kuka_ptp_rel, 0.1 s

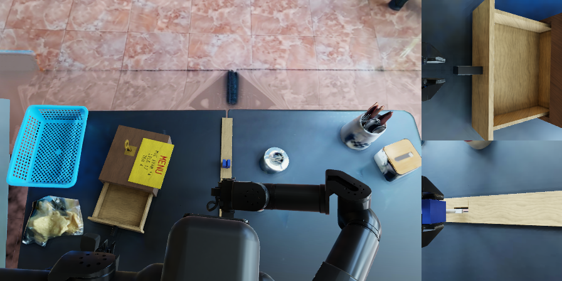R joints -63 -33 105 -112 52 1 70, 356 -42 84, 32 2 -95, -4 100 1, 26. L joints -29 92 -125 -120 58 -32 34, 138 360 38, 61 -11 -79, -17 -99 0, 19. Camera 40 -1 1257, 40 2 -92, 8 -100 1

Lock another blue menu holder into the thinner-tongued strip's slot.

R: PTP_REL {A1 0.14, A2 0.05, A3 0.12, A4 0.26, A5 0.14, A6 0.00, A7 -0.26}
R: GRIP(0.0)
L: GRIP(20.3)
